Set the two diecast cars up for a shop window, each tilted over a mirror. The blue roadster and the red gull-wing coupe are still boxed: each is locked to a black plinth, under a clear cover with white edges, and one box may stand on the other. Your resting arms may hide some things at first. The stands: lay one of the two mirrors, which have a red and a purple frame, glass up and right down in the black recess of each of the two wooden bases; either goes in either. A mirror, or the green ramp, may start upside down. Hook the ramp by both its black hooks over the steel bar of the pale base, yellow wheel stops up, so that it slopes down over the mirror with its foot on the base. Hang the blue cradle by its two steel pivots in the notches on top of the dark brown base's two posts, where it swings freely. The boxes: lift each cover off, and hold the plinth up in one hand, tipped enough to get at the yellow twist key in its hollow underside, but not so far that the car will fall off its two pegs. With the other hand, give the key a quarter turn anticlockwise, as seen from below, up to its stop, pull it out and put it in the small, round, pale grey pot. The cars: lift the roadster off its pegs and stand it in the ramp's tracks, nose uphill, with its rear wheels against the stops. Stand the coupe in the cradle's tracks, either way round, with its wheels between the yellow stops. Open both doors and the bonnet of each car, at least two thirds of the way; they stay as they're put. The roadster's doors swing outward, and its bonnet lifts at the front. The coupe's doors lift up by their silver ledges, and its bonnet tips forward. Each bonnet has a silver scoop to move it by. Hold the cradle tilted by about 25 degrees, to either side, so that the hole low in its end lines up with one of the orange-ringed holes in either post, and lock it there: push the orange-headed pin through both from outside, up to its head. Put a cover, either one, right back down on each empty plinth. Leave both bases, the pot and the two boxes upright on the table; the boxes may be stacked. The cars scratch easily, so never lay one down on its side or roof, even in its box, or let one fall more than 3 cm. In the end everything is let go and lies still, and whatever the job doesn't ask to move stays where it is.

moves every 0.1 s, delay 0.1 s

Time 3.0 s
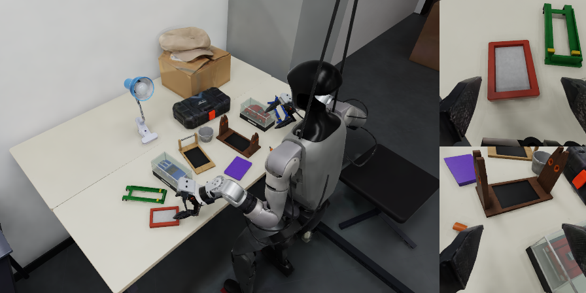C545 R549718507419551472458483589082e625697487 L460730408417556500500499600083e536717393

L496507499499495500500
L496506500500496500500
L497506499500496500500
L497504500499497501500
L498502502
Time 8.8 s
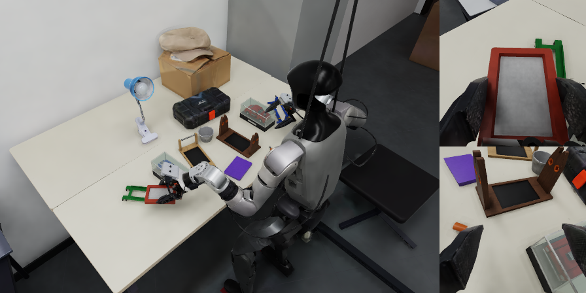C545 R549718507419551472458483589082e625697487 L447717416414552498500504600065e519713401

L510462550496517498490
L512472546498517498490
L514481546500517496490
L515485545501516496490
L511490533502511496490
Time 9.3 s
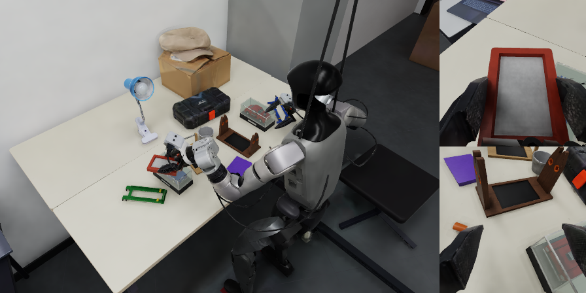C545 R549718507419551472458483589082e625697487 L450702434415551514521509597065e508705409

L514496534503512495490
L517499540505514494490
L517494542505515496490
L512496529503510497490e493490499
L513503528503510496490e495493495
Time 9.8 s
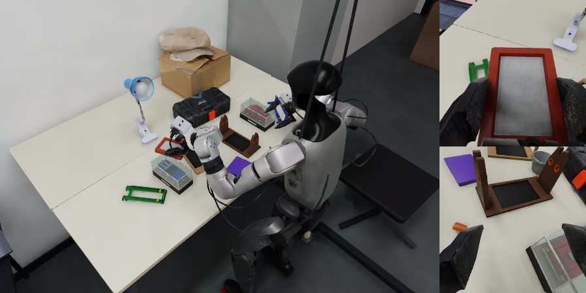C545 R549718507419551472458483589082e625697487 L456698449422554531539504592065e504700406

L517508532504513496490
L520509537505515496490
L517513533504515498490
L516518531503515498490
L515521528503515499490
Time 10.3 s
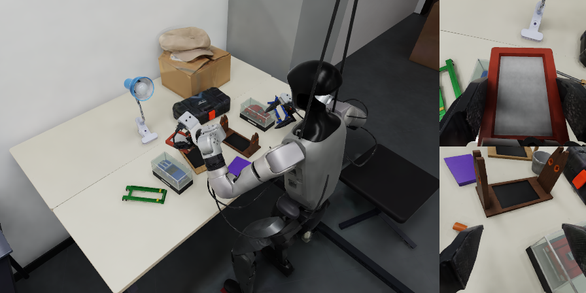C545 R549718507419551472458483589082e625697487 L464704462433556548557497582065e504700407

L513525525502514500490
L512528522501514501490
L511529522501514502490
L507518516502509502490
L505519514501509503490
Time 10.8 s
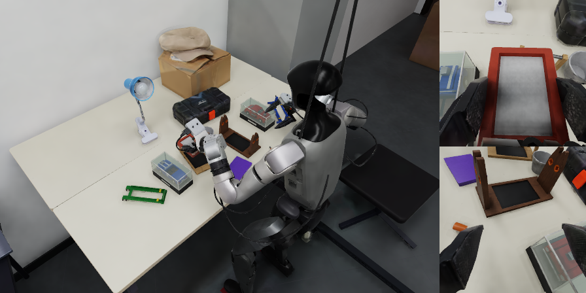C545 R549718507419551472458483589082e625697487 L470717472446557562574496567065e508705405

L505523513501510502490
L505527513500510502490
L503522512500508503490
L500512508501505502490
L498510505501503502490
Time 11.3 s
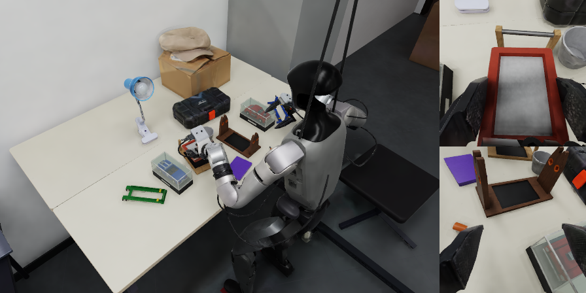C545 R549718507419551472458483589082e625697487 L474728476455557569583498556065e510706402

L497509504
L497509504501501501490
L498507504
L499506503501501501490
L498505503
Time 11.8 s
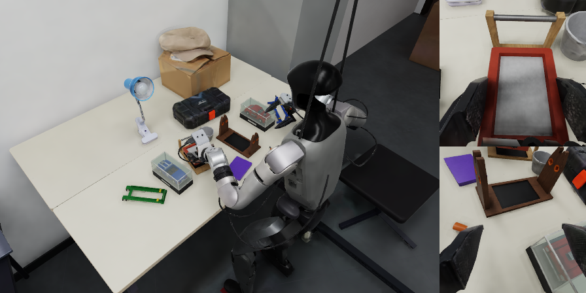C545 R549718507419551472458483589082e625697487 L474734477456556570585499553065e511707402

L498505504501501501490
L498505504
L498503503
L498499503
L498497502
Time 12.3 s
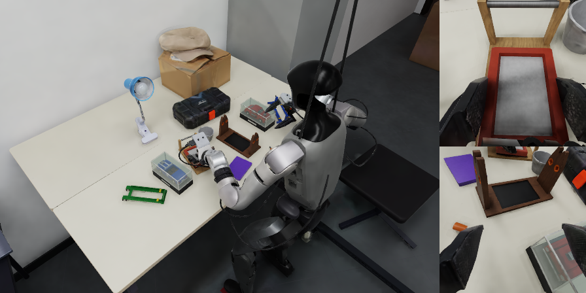C545 R549718507419551472458483589082e625697487 L474737478457556570586500552065e511707401

L498497502
L498496503
L497496503
L497496502
L498497501
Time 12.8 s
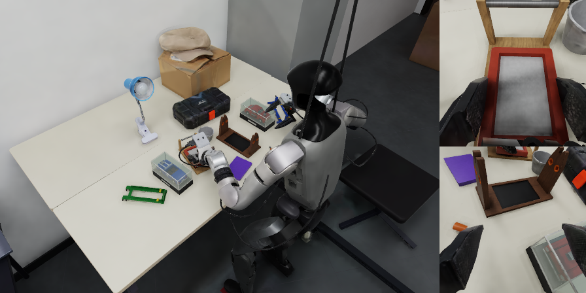C545 R549718507419551472458483589082e625697487 L474737478457556571585500552065e511707402

L498497501
L499498501
hold
hold
hold
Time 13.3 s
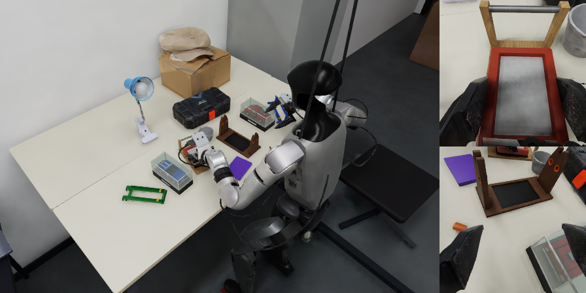C545 R549718507419551472458483589082e625697487 L474736478457556571585500552065e511707402

L500502500
L500504500
L500506500
L501507500
L501506499
L501505499
L502504499
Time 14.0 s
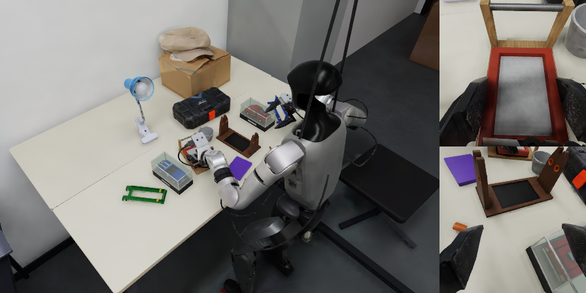C545 R549718507419551472458483589082e625697487 L473737478456555571585500553065e511708402

L502504498
L502503499
L502503499
L501502499
hold
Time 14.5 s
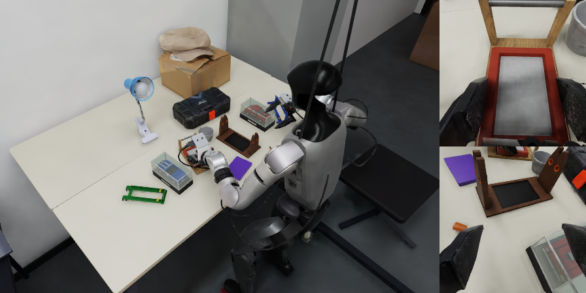C545 R549718507419551472458483589082e625697487 L473738478456555571585500553065e512708402

hold
hold
hold
L500499500501500500514
L500499500501500500514
L500499500500500500511
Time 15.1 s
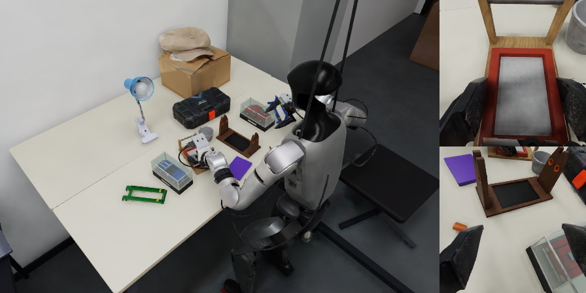C545 R549718507419551472458483589082e625697487 L474738478457555571585499552072e512708402

hold
hold
hold
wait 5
L507491488
L515483476
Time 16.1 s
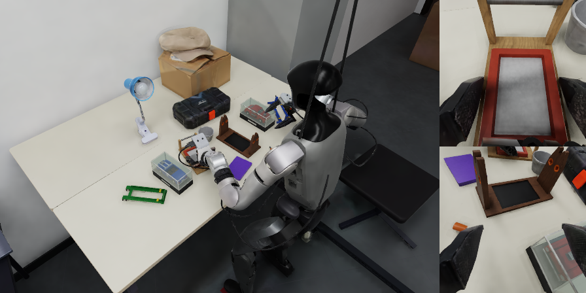C545 R549718507419551472458483589082e625697487 L474738478457555571585500552078e512707400

L523478474501509500500
L528476482501517499500
L527481487501522500500
L528488489501523499500
L525494488501522499500
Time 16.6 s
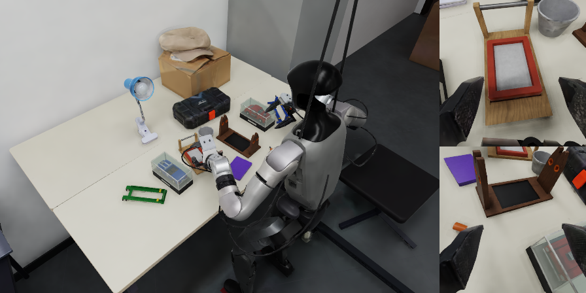C545 R549718507419551472458483589082e625697487 L483730468471556577594501535078e511701388

L523495489501522500500
L522499488501522500500
L521501488501522501500
L521504487501521501500
L520508485500521501500
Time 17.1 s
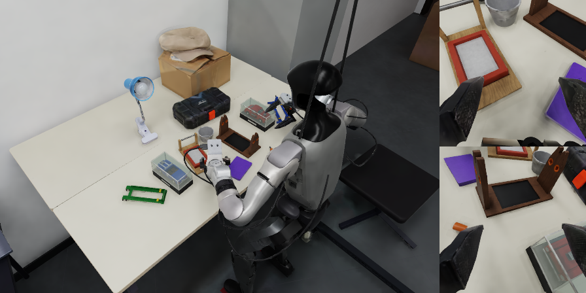C545 R549718507419551472458483589082e625697487 L495729463500555583600499500078e511694380

L521510484499521500505
L520511484499522500505
L513509488499514500500
L511509488499512500500
L512508488499512500500
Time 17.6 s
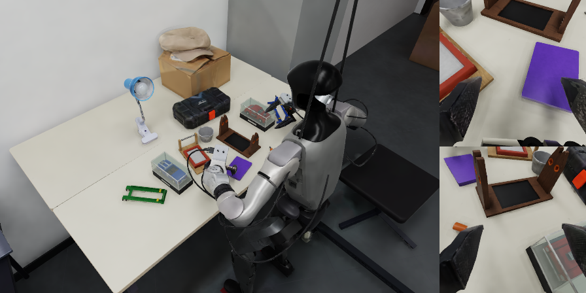C545 R549718507419551472458483589082e625697487 L503731458525555580596500471082e512691378

L512509488499513500500
L507507490498508500500
L505506491498506500500
L506505492499506500500
L506505492499507500500
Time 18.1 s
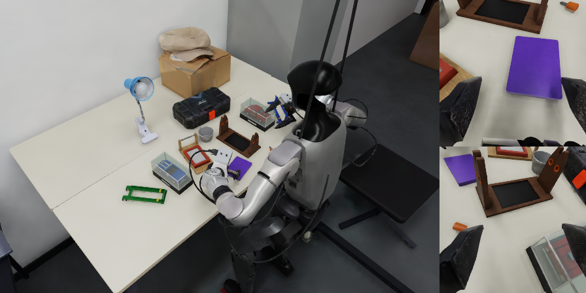C545 R549718507419551472458483589082e625697487 L508732455537555575590500456082e512691377

L506505492499506500500
L506505492499506500500
L506505492498506500500
L503505493498504499500
L501504495e503504499
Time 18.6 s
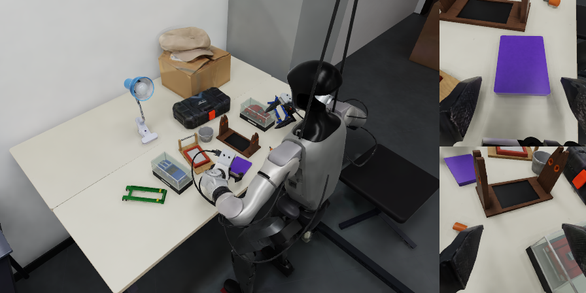C545 R549718507419551472458483589082e625697487 L511733453544555571585501447082e512691378

L499504496
L498503497
L497503497
L498503497
L498503497
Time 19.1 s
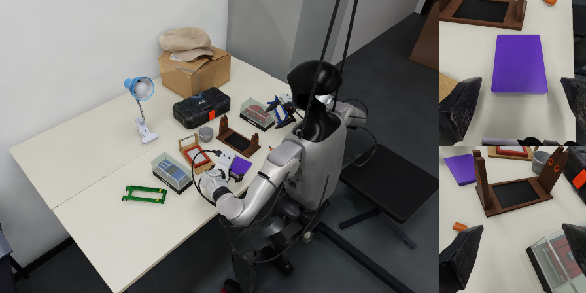C545 R549718507419551472458483589082e625697487 L512733452545555570584500446082e512692378

L499502498
hold
hold
hold
L505505507
L508509513
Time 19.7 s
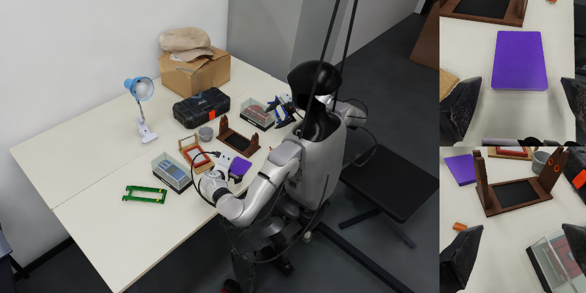C545 R549718507419551472458483589082e625697487 L511734452545555570584499446082e512692378

L510512515
L509512511
L506508506
L505507505
L504506506
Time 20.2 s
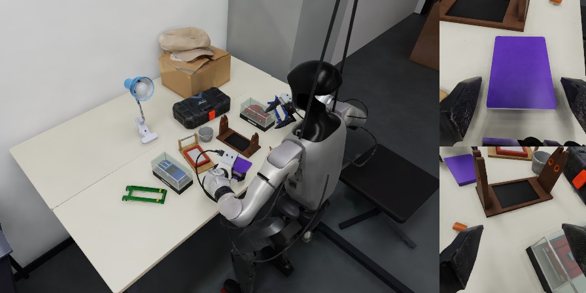C545 R549718507419551472458483589082e625697487 L514737457545555570584499446082e512696381

L505506507
L505506506
L505506505
L504506506
L503505504
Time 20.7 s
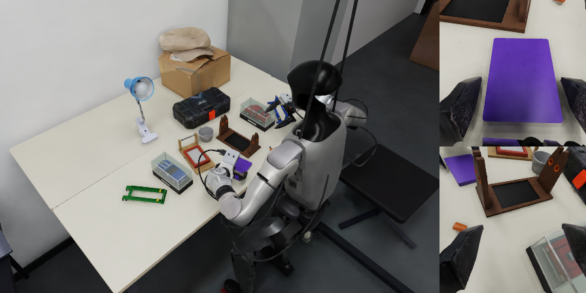C545 R549718507419551472458483589082e625697487 L516739460545555570584499446082e512698383

L503503502
L502501500
L502500501
L502500501
L502500501
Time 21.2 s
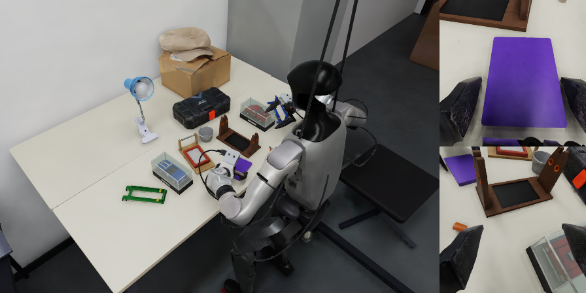C545 R549718507419551472458483589082e625697487 L516740460545555570585499447082e512699384

L502500501
hold
hold
hold
hold
L500500500501500500460
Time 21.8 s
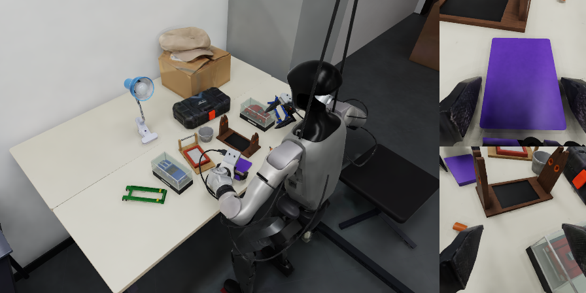C545 R549718507419551472458483589082e625697487 L517740460545555570584499446082e512699384

L500500500501500500460
L500500500500500500460
L499500499500500500460
L499501499500500500460
L499500499500500500460
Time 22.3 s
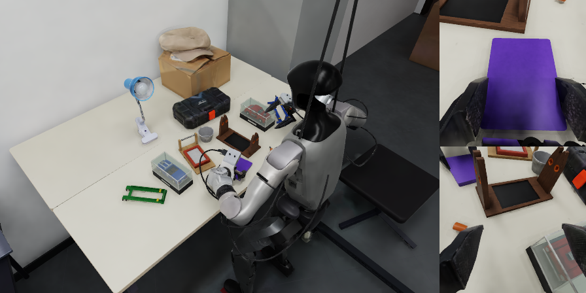C545 R549718507419551472458483589082e625697486 L517740461545555570584499446066e512699384

hold
hold
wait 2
R503495496494500504500 L500485500
R505490492488499507500 L501470500
R505490493488499507500 L503470501
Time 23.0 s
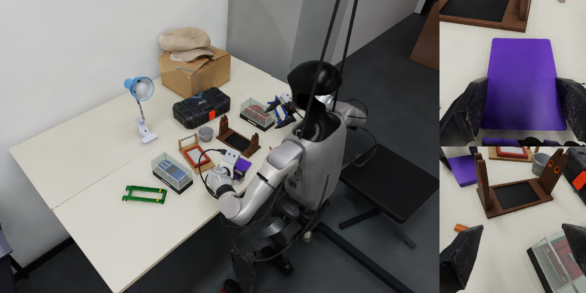C545 R549717506418548470458485590082e625698486 L516738460545556569584500446066e512698383

R506488493486499508500 L504476502
R508486492484499510500 L502482502
R510484493483498514500 L500480507503499491490
R510483495484497515500 L499478512505499483490
R509483498486496517500 L497477516506498478490
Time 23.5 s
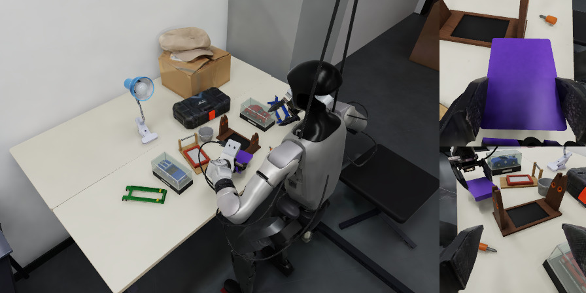C545 R552711503413527459457499590082e625700483 L517728461548552571584496446066e510694383

R509483500488495518500 L496479515506498476490
R506484505491495521500 L496478516506498476490
R503483509495495522500e486505509 L496478516506497476490
R498485513497497523500e481505513 L496477515506497476490
R494486513497497523500 L496477515506498476490
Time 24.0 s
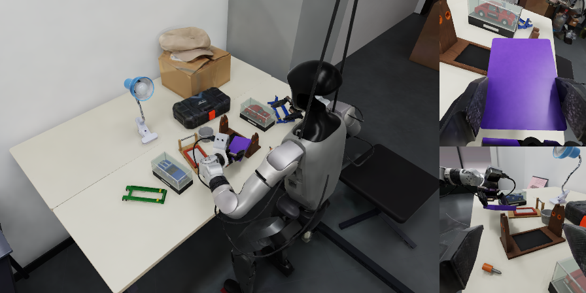C545 R555705505413494451451499587082e620705483 L516719468559527576580472447066e509699389

R483486512493500521500 L495476516506498476490
R476487510490502518500 L495476516506498476490
R471488503485504513500 L495476515506498476490
R468488499482505509500e490507496 L495476515507499476490
R468487493480504505500e497505493 L495475516507499476490
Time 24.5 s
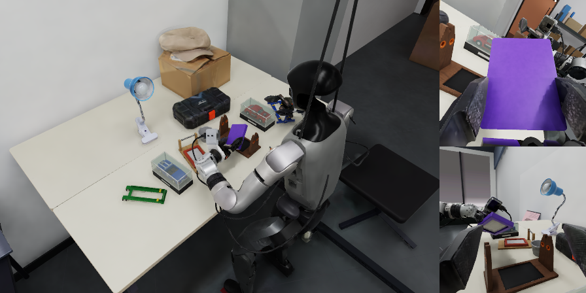C545 R547699509417464459456499590082e609709484 L514710475561499579568450447066e509703396

R469488489479502503500 L495475516507498476490
R471490486478502501500 L496475515507498476490
R473491484477502500500 L496475515507499476490
R474491483477502500500 L495474516507499476490
R475491482478501500500 L495474516507499476490
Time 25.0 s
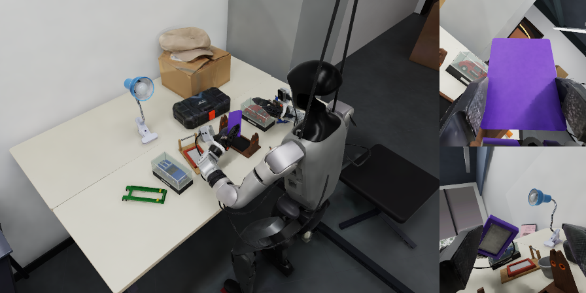C545 R534695506415451480463528589082e608712479 L512701482553471580549434443066e510707403

R476491482478501499500 L495475515507499476490
R477491481478500499500 L495475515507499476490
R478491480479500500500 L497482510505500485490
R481493481481500500500 L500488505503501493490
R484494483485499500500 L502493502
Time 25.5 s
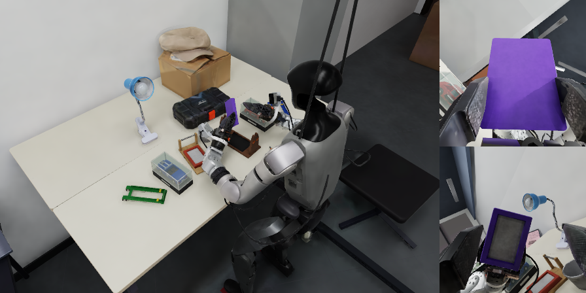C545 R524692501414449501468555577082e605716472 L510693487538451578530426440066e513710409

R490496487491498500500 L502494501
R492496488493498501500 L503494501
R492496488493498501500 L503494501
R491496487492498501500 L503495501
R492496487493498500500 L503497501
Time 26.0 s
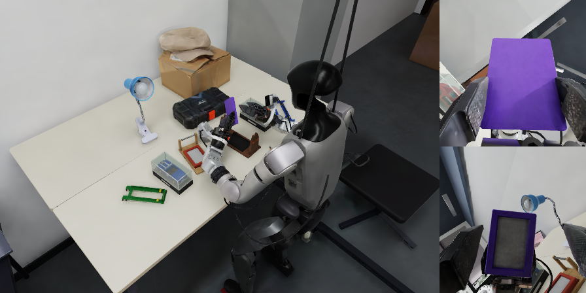C545 R520691499414450510469566569082e603717468 L509692488538450578529426439066e513709409

R492496486493498500500 L502498501
R492495486493498501500 L502499500
R493496488494498501500
R496497490497498501500
R498497490498498501500
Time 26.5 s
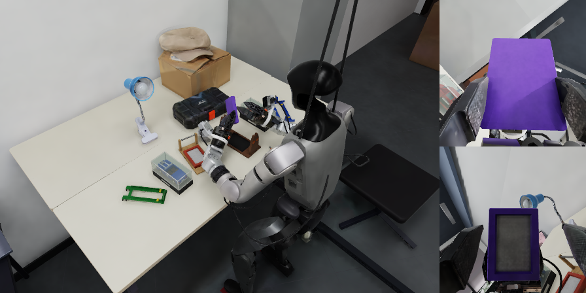C545 R518691497414452515471572563082e601718466 L510691488539450577529427438066e513709410

R498497491499497501500
R498497491499497501500
R498497491499497501500
R498497493
R499499496
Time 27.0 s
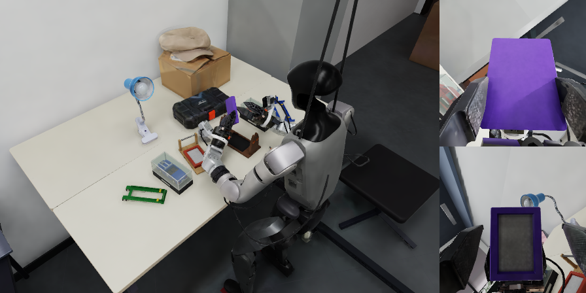C545 R518690496414451514470572562082e601718465 L510691488539450577528427438066e513709409

R500500498
hold
hold
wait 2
R489494502
R479488505
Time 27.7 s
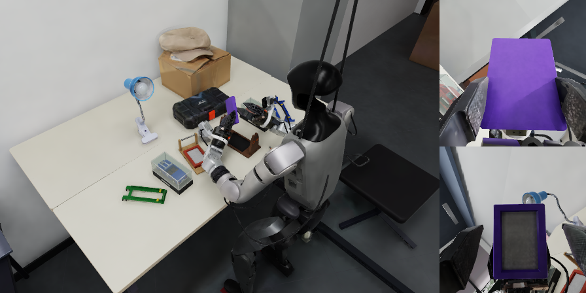C545 R517690495414452514469573561082e601718465 L510691488539450577528427438066e513709409

R475484505
R477487504
R486492503
R492495502
R496497501
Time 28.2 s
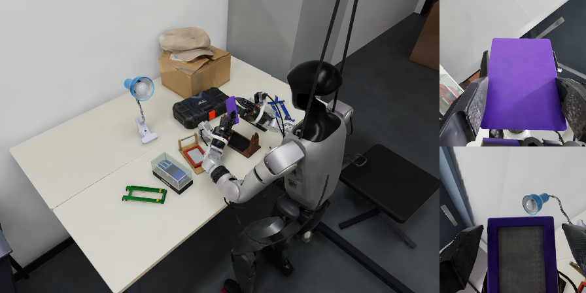C545 R510686496413452514469574560082e594717468 L510691488539450577528427438066e513709409

R497496500
R498495500
R498494500
R498496500
R499498501
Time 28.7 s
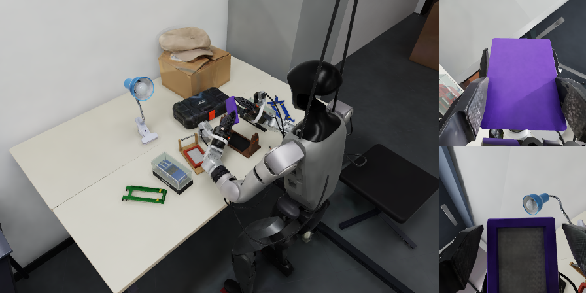C545 R509685496413452514469573561082e593717469 L510691488539450577528427438066e513709409

hold
hold
hold
hold
R500500500500499500460
R500500500500499500460
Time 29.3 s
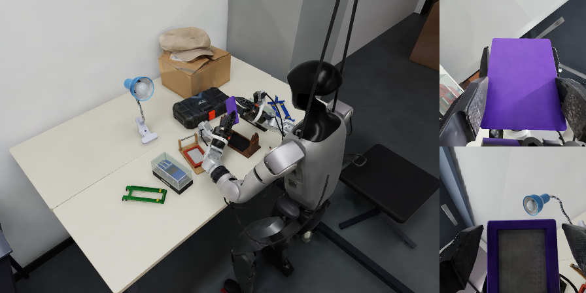C545 R509685497414451514469573561075e593717469 L510691488539450577528427438066e513709409

R500500499500499500460
R500501499500500500460
R500501500500500500460
R500501500500500499460
hold
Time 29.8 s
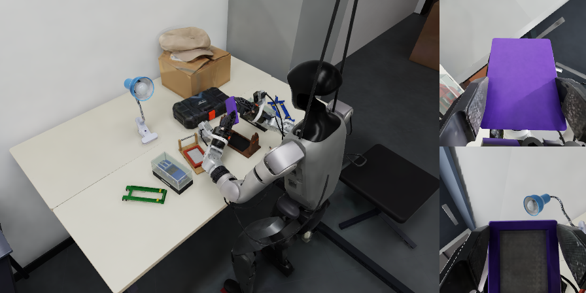C545 R509685497414451513468573561065e593717469 L510692488539450577529427438066e513709409

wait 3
L500500500501500500516
L500500500500500500516
L500500501500500500513
L499502502
hold
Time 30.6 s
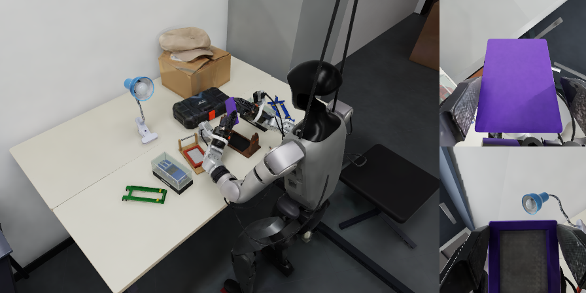C545 R508685497413453513470573561065e593717469 L510691487539449577528427437080e513709410

hold
hold
hold
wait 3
R500502501501501493490 L495506490
R500503503503502485490 L490513480
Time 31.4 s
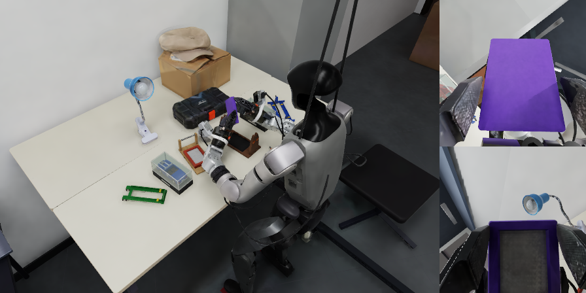C545 R509685497413453514470573561065e593717470 L510692487539449577528427438080e513709409

R500505503504502480490 L488515472
R500505504505502479490 L487514469
R499503503505502480490 L489505464
R499502503505502482490 L492498460
R500502503503501486490 L496492468
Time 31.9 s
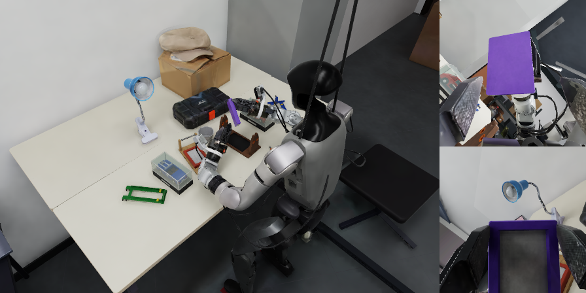C545 R509688498403479514494574566065e596715476 L505698475539451578529426439080e512708401

R500503504503502485490 L498490483
R500504505504502482490 L499493493
R500506505505502480490 L499497496
R501508506505503479490 L498498497
R501511507505503479490 L498498497
